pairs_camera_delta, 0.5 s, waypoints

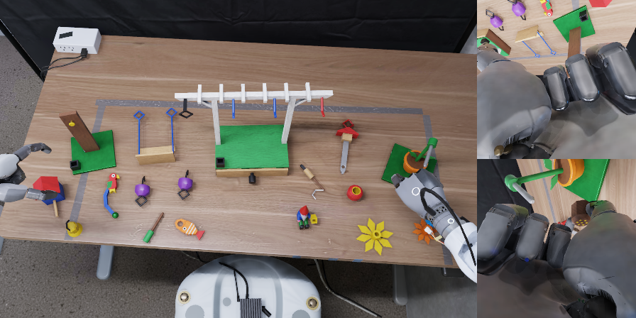R 441 74 1090, 34 -10 93, 43 90 -7, 25, tips -45 -149 234, -43 -182 235, -20 -146 137, 1 -146 132, 19 -154 122. L -427 40 928, 51 25 82, -32 -83 45, 96, tips -48 118 233, -51 231 232, -8 146 136, 12 148 131, 31 153 121. Camera 1133, 0 -43 -90

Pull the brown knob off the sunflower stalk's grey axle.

R: position x=-9 y=+11 z=+33 rotation rx=-11.0 ry=-15.4 rz=+27.9 grip=-25
